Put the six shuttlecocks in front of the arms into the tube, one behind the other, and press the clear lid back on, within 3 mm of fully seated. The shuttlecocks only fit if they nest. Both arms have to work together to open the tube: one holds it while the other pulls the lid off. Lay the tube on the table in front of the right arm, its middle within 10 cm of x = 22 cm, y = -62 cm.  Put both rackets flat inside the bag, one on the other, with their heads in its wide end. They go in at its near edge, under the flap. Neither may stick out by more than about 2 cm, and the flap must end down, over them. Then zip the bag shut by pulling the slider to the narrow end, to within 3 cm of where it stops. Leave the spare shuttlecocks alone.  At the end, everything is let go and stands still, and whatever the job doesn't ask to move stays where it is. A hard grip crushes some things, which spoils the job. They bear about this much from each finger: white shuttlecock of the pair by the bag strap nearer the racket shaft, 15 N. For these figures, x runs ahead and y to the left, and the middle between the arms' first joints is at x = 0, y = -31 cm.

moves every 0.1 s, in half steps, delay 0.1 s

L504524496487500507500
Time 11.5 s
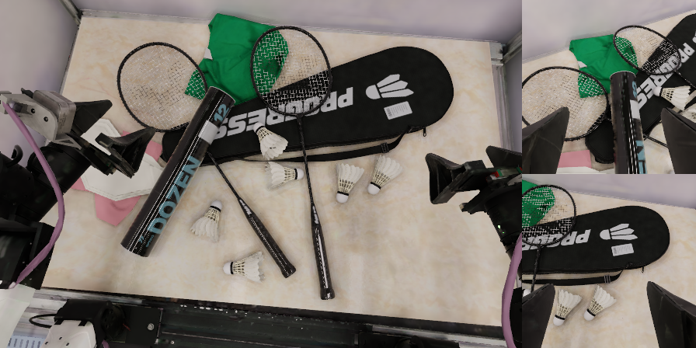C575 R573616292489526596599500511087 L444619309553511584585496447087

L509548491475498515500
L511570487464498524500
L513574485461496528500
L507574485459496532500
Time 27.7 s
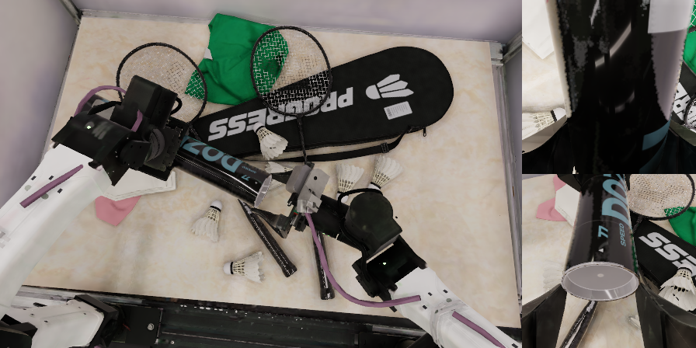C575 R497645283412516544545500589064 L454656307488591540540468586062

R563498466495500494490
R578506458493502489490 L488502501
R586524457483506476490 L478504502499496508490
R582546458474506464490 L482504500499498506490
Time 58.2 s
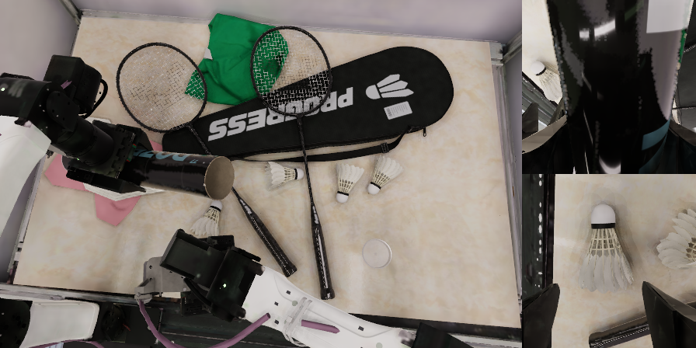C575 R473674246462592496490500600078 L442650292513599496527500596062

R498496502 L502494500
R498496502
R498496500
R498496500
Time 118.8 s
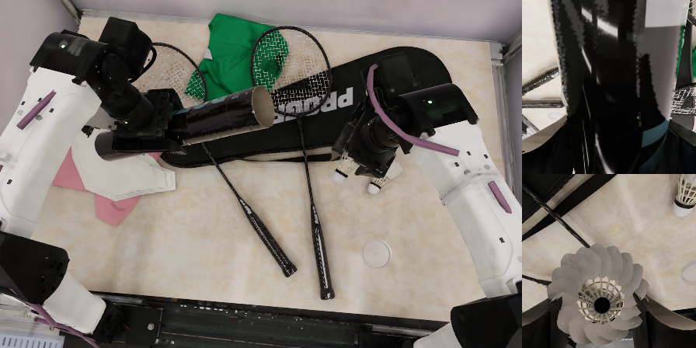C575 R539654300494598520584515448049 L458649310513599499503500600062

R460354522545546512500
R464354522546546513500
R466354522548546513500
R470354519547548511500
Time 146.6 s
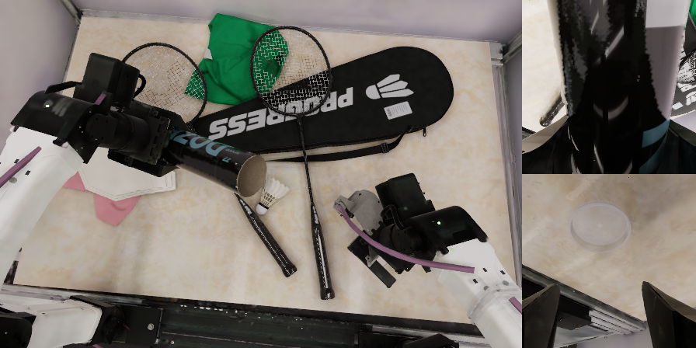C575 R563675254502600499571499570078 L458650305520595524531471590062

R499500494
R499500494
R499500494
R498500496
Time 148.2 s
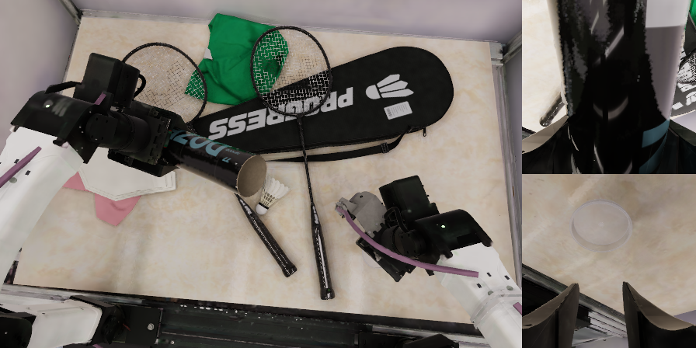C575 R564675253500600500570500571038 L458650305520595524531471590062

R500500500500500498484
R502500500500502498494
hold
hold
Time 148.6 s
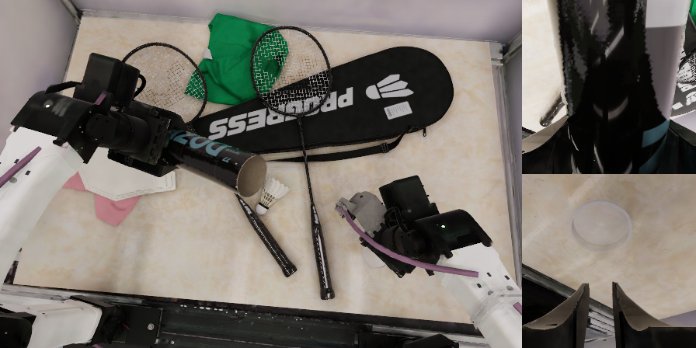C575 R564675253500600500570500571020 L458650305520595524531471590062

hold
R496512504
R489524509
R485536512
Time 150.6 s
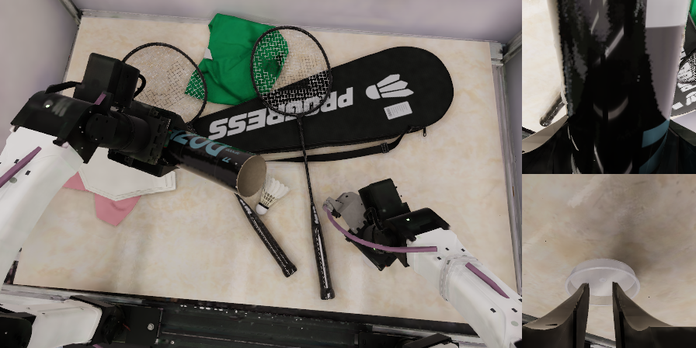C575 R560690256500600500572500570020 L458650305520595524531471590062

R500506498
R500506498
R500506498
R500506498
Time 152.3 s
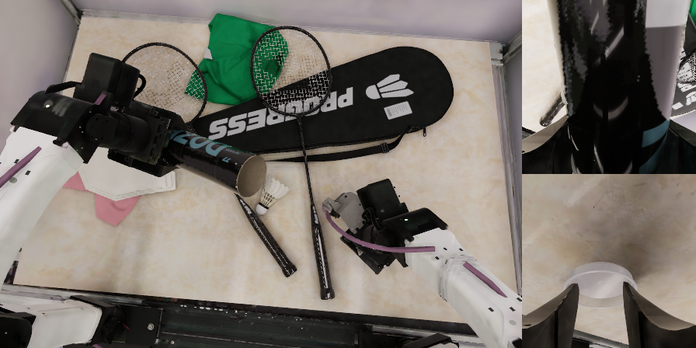C575 R560690256502600500571499570041 L458650305520595524531471590062

R500506498498500502540
R500506498498500502540
R500506498498500502540
R500506498498500502540
R500506498498500502540
R500506498498500502540
R500506498498500502540
R500506498498500502540
R500506498498500502540
R500506498498500502540
R500506498498500502540
R500506498498500502540
R500476498498500502511
R500448498498500502511
R490416501503498508511
R481388508509496513511
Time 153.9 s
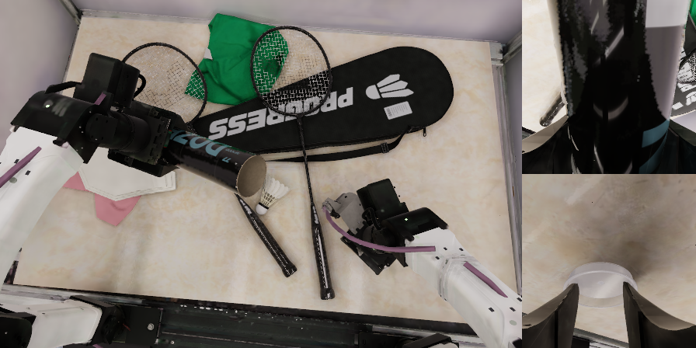C575 R561689256502600499571499570041 L458650305520595524531471590062

R457370516521494526511
R439368516524490536511
R427374511526486542511
R423376510527486546511
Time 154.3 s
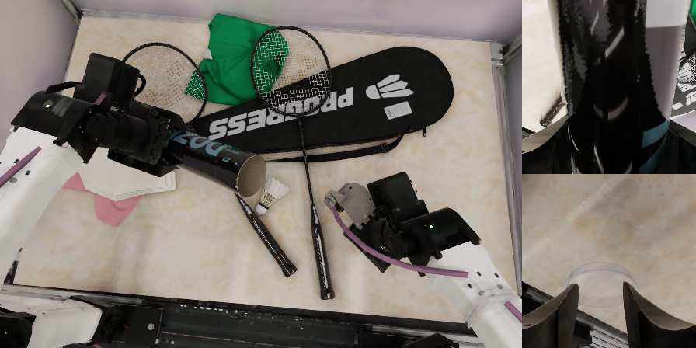C575 R555673259492599510569498572041 L458650305520595524531471590062

R421378512527486550511
R417374514529486551511
R415372517531486551511
R411370517533486553511
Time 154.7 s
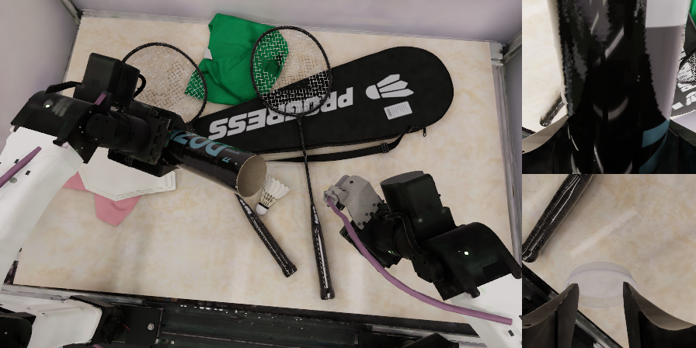C575 R545658262472594522565501576041 L458650305520595524531471590062

R411368519533486553511
R412364523536486555511
R410358527540486556511
R408354529542484558511
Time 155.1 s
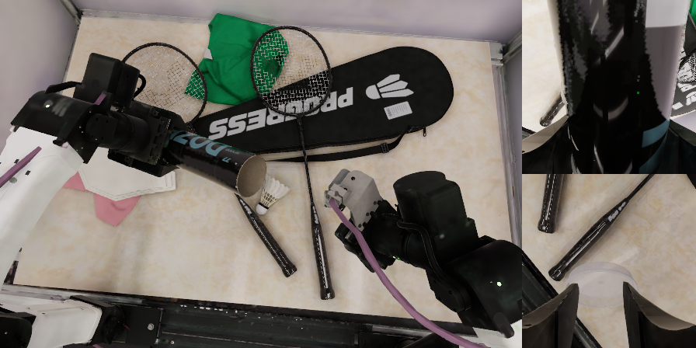C575 R535644264453583531560504580041 L458650305520595524531471590062

R408348529544484560511
R430374523537488547511
R430370523537488547511
R426364524539488548511
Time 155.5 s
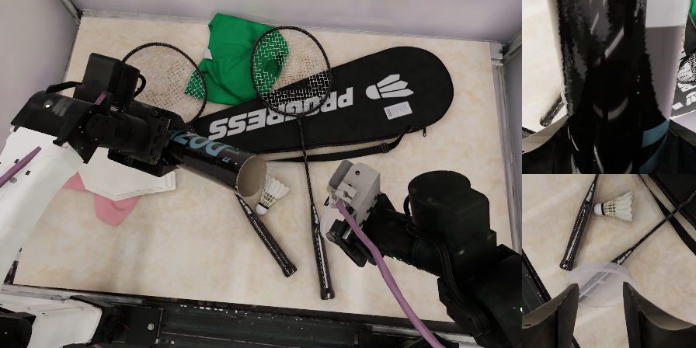C575 R525631268437567538555504583041 L458650305520595524531471590062

R414348529546486556511
R430364523541488546511
R438390522534490537511
R448418521527492527511
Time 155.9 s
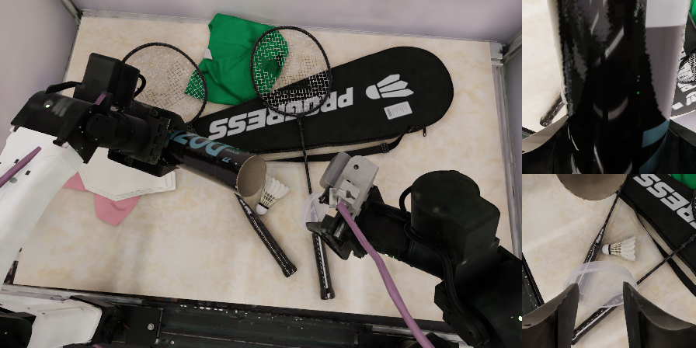C575 R515622271426552542552504586041 L458650305520595524531471590062

R450434521524494524511
R454446525520496520511
R462452522518498518511
R470460521516498515511
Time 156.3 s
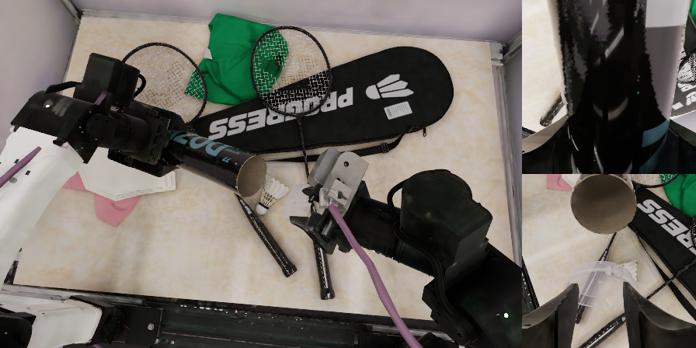C575 R509618273421545543549503587041 L458650305520595524531471590062

R476462519515500513511
R478466518515500511511
R480468516513500511511
R480468516513500511511
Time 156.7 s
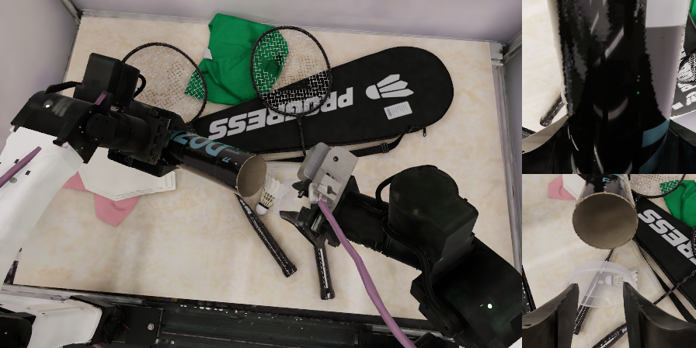C575 R505618275420542543548502588041 L458650305520595524531471590062

R485470514513500511511
R489468511513500509511
R493468509511500509511
R495466509511502509511
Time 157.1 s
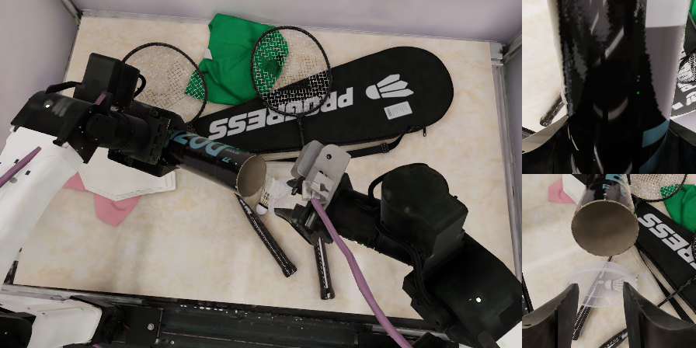C575 R504618276420541543548502588041 L458650305520595524531471590062

R495464507511500509511
R497464506511500509511
R496468504511500507511
R498472502509500507511
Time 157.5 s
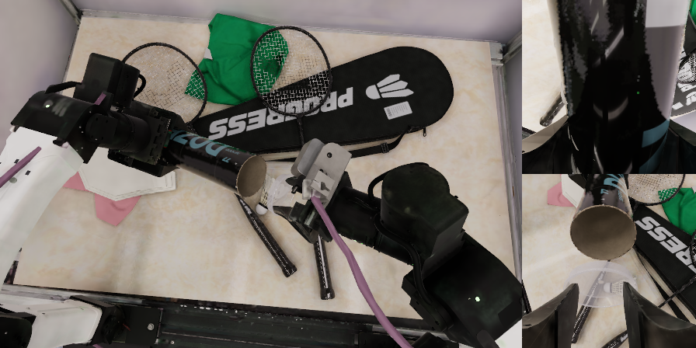C575 R503617277419539544548501588041 L458650305520595524531471590062

R500476500507500505511
R502480498504500504511
R502484496504500502511
R502488498502500502511
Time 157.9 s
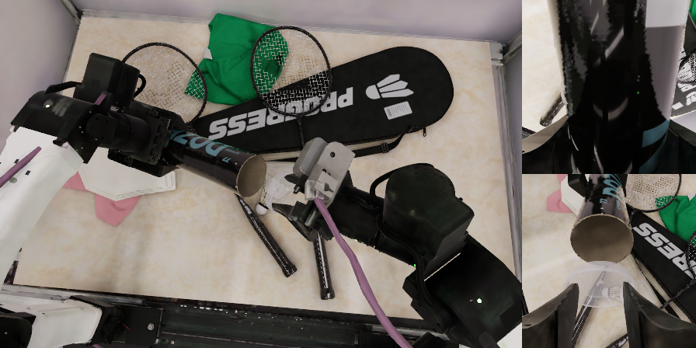C575 R503615277419537545548500588041 L458650305520595524531471590062

R500492498502500500511
R500496500500500500511
R500498500500500500511
R500500500500500500511
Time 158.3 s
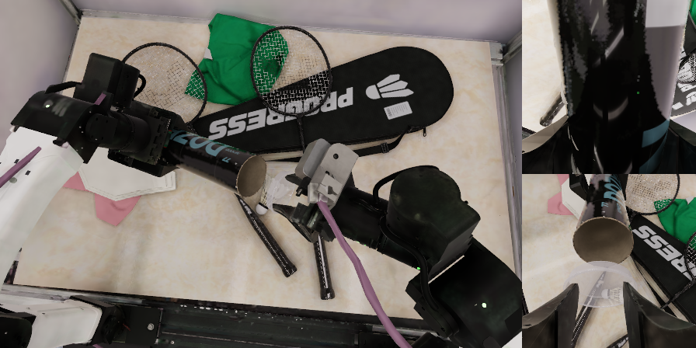C575 R503614277418536545548499588041 L458650305520595524531471590062

R500502500500500498511
R500502500500500500511
R487502509500500502511
R472504517503500506511
R456504527505502508511
R447508535505502510511
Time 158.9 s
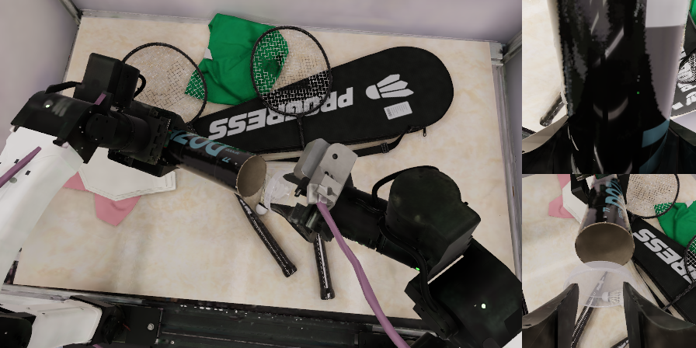C575 R501613277417534545548499588041 L458650305520595524531471590062

R455514535503504506511
R467516529500504504511
R478514522500504504511
R482512520500502502511
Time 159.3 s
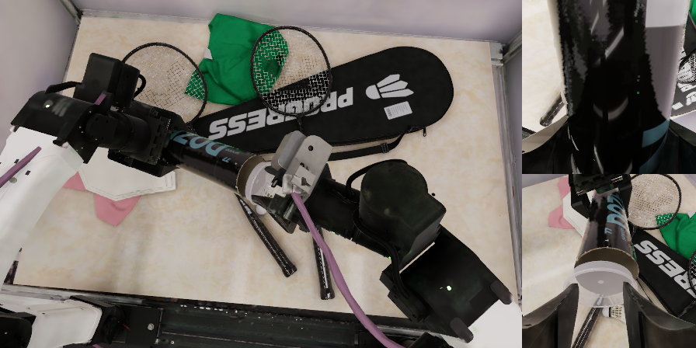C575 R495614280417531546548499588041 L458650305520595524531471590062

R486512518500502502511
R489516513498502500511
R493518509498502500511
R497520506498502500511
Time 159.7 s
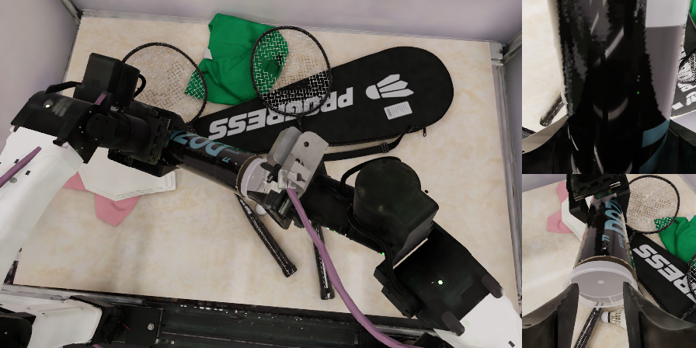C575 R494614281416530546548499588041 L458650305520595524531471590062

R498526504498500498511
R500532502498500498511
R502538502498500496511
R502540502496500496511
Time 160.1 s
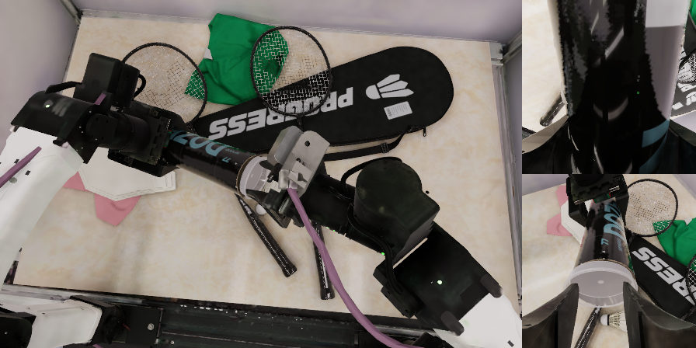C575 R494614282416528547549499587041 L458650305520595524531471590062

R500534504495500494511
R497530506495500490511
R493532507491500487511
R491534509488500481511
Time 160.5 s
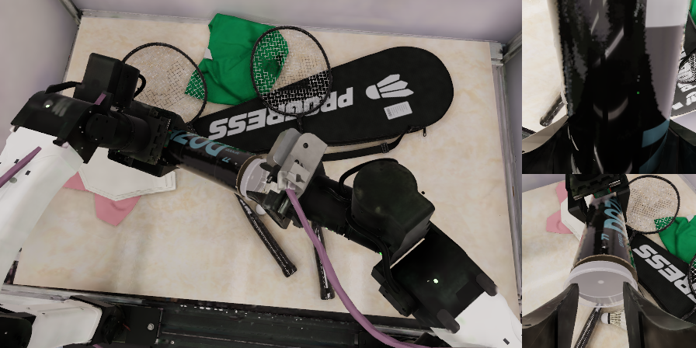C575 R494615282417529547549499587041 L458650305520595524531471590062

R489534509485500475511
R493536507485500471511
R494540505485500469511
R494548505485500467511
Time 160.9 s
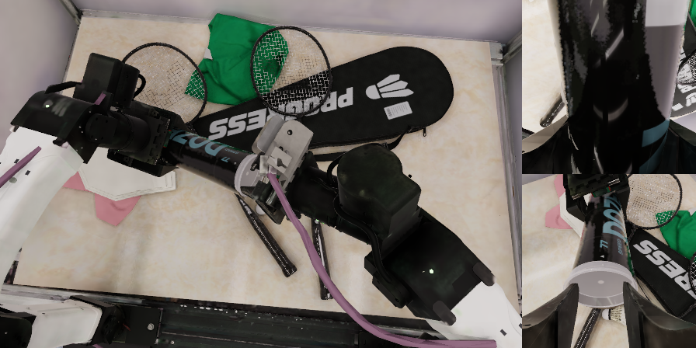C575 R492614283419537546549500587041 L457650305519595524531471590062

R492548505485500471511
R492550505485498473511 L506498499
R492550503490498479511 L508498497
R492548503492496483511 L510498497
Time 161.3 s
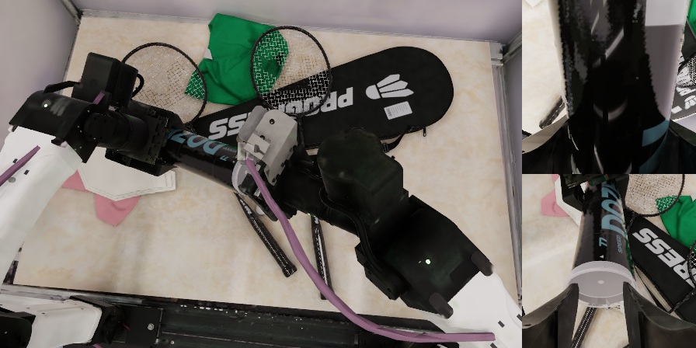C575 R491615284423546544550500587041 L456650305518595525531471591062

R492546503495496486511 L510498497
R492546503495496486511 L510498497
R492546503495496488511 L510498497
R492546503495496488511 L510498497
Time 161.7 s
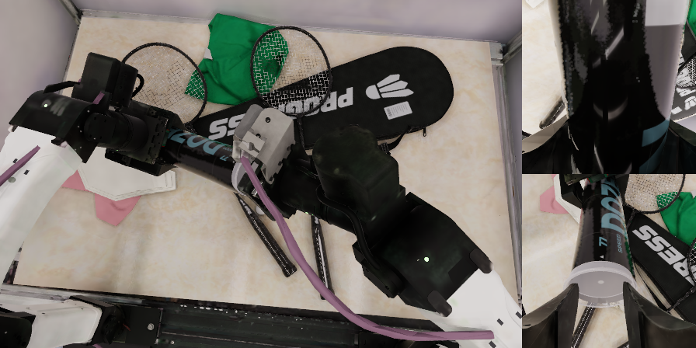C575 R491615284424547544550500587041 L456650306517595525531471591062

R492546503495498488511 L510498497
R492542501493498491511 L512496497
R494538501493498493511 L514494495497502494490
R494536501493498493511 L516492494499502494490
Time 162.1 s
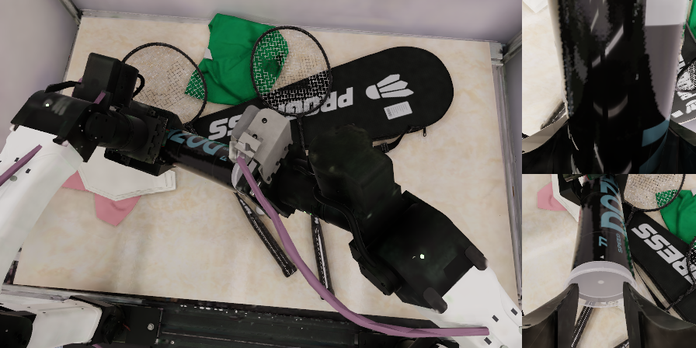C575 R491616284425549544550499587041 L456651306516596525531471591062

R494536501493498493511 L516492494499502494490
R494534499493498493511 L516492494499502492490
R494534499493498493511 L516492494499504492490
R494534499493498493511 L518490494499504492490
R494534499495498494511 L518490494499504492490
R494534499495498494511 L518490494499504492490
R494534499495498494511 L518490494499504492490
R494534499495498494511 L516490494499502492490
R494534499495498494511 L516492494499502492490
R494534499495498494511 L516492494499502492490
R500526496496498498511 L516492496499502492490
R505520491498498502511 L516492496499502492490
R511514489501498506511 L516492494499502492490
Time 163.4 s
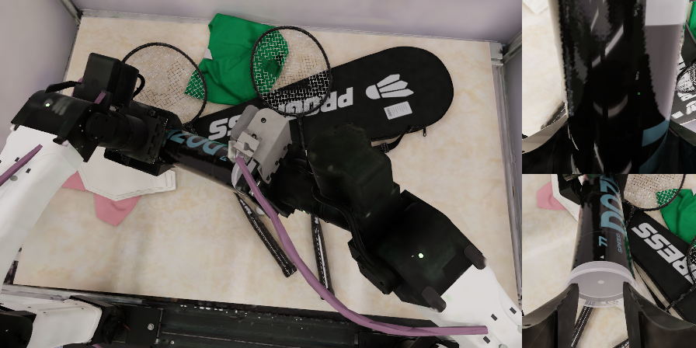C575 R491616284425549544550499587041 L455651306515596525531472591062

R517508486503498508511 L514492497499502494490
R521504486503498510511 L508492499
R523502490501498510511 L498494502
R529502485501498510511 L491496507
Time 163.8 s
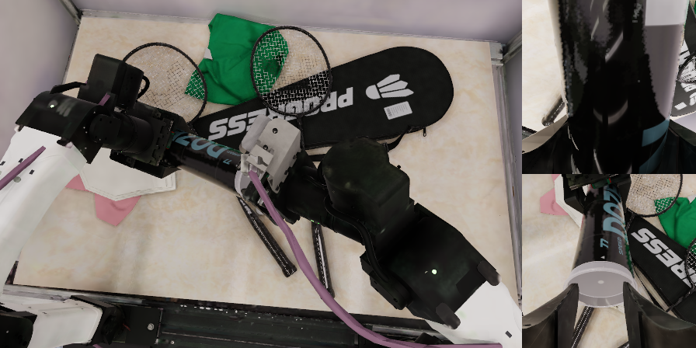C575 R492614282422544545549497587041 L459650304520595523533472590062

R536500482499498510511 L485498512503496506490
R536490482501498512511 L481498512505496508490
R538482480501498512511 L474500517505494510490
R536484482501500510511 L473504515505494512490
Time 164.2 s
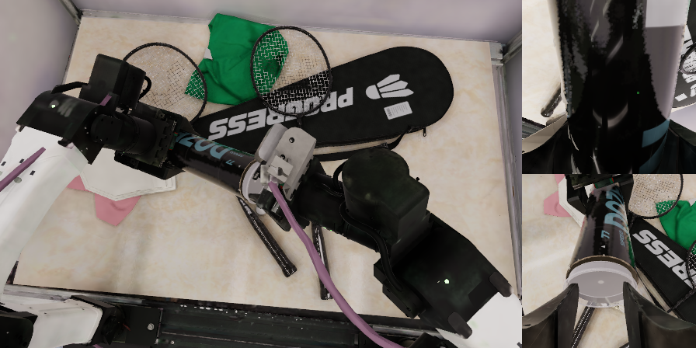C575 R495614280420540545548498588041 L462649303524595521532472590062

R532486483501500508511 L473508513505494512490
R528484483501500508511 L473510511503494512490
R529480485503500508511 L475510511503496512490
R529480485503500510511 L481508508503498510490
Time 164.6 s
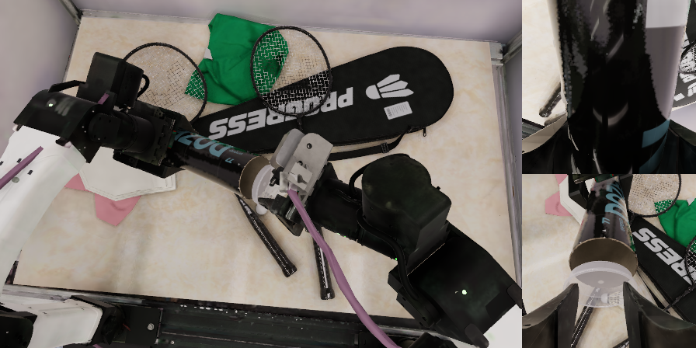C575 R498613279420539545548498588041 L461649304524595522532471590062

R527484487501500508511 L488508503503498508490
R521488490501500508511 L496506500
R515488492501500506511 L500504500
R513490493501500506511 L502504498
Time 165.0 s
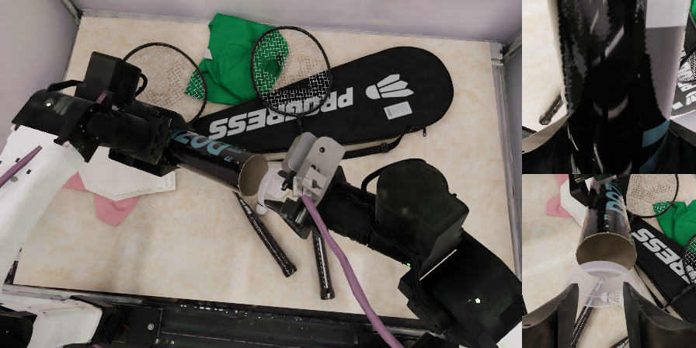C575 R500612278419537545548498587041 L458649305519595524531471591062

R513490493501500506511 L504502498
R513490493501500506511 L504502498
R512488495501500506511 L504502498
R506488497500500504511 L504502498
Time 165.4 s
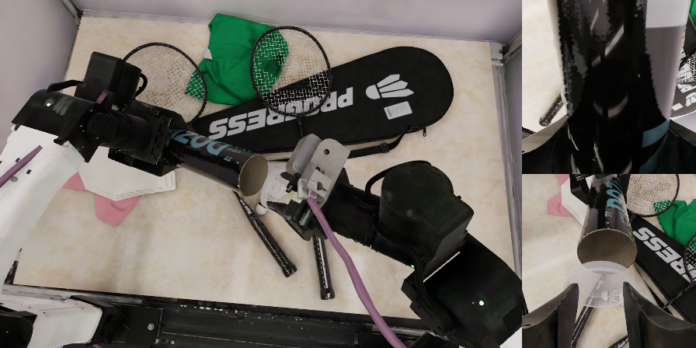C575 R502612277419536545548499588041 L458650305519595524531471591062

R502494500500500502511
R498500500498500502511
R498500502498500500511
R500502502500500500511
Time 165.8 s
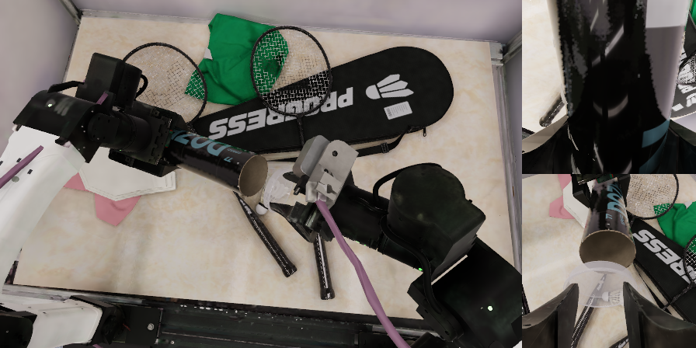C575 R502611277418535545548499588041 L458650305519595524531471591062

R500502502500500500511
R500502502500500500511
R500502502500500500511
R500502502500500500511
R487510511502500502511
R476516521503500506511
R465524530505500508511
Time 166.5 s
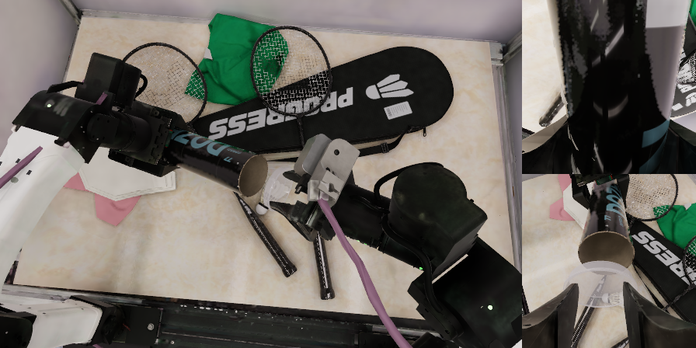C575 R502611277418534546548499588041 L458650305519595524531471590062

R459528534505500510511
R461522528505500508511
R466510522505500506511
R471500513504500504511
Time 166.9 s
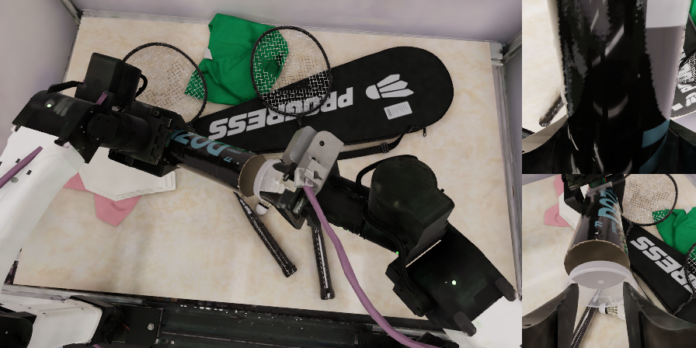C575 R498615282417531546549500587041 L458650305519595524531471590062

R475500509502500502511
R481502506502500502511
R484504506502502500511
R488506503502502500511
